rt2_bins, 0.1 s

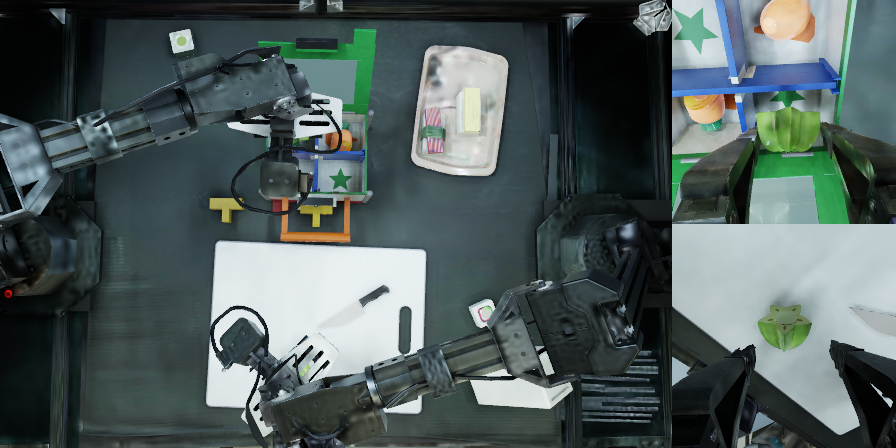R -177 39 76, 3 6 -100, 72 -69 -2, 58. L 195 44 109, 0 0 -100, 2 100 0, 43. Camera -4 -6 856, 7 -2 -100, 0 -100 2

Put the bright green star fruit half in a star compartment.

0 129 128 129 130 128 129 12 128 128 128 128 128 128 123
